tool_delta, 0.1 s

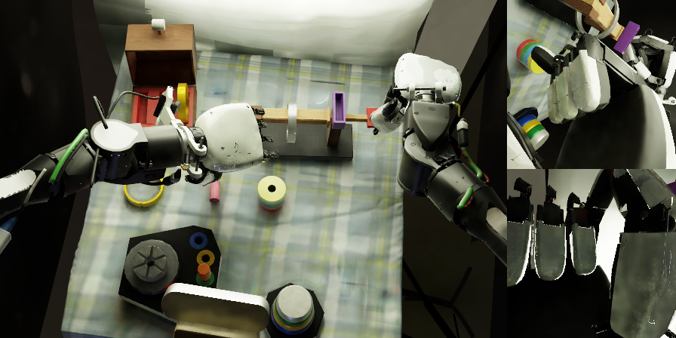R 198 908 532, -62 68 39, -53 0 -85, 0, tips 43 84 63, 45 58 67, 27 75 4, 41 71 -10, 53 70 -27. L -36 950 459, 10 100 -2, 94 -9 33, 25, tips 19 -97 81, 19 -46 82, 19 -74 17, 37 -73 8, 51 -74 -6. Camera 1016, 0 90 43, 100 0 0

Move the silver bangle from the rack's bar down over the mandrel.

R500500500500500500500t500500500i500500500 L505522485496500481506t500501500i500500500
